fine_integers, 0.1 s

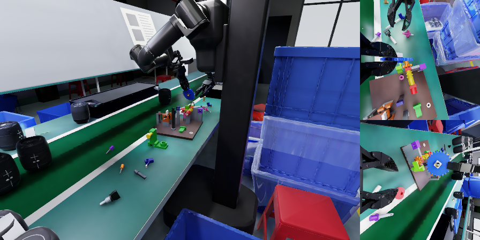R 146 -325 151, 35 74 -57, 90 -43 0, 45. L 172 -138 244, -32 -23 -92, 13 95 -28, 8. Camera -341 1039 533, 40 -83 -38, -90 -43 0
14586,-32469,15119,-20396,-12924,-10643,4540,17228,-13833,24433,-2563,-28042,3769,825

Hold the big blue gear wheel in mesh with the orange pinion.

14585,-32467,15124,-20412,-12922,-10640,4576,16131,-15656,24748,-1620,-27706,3968,0
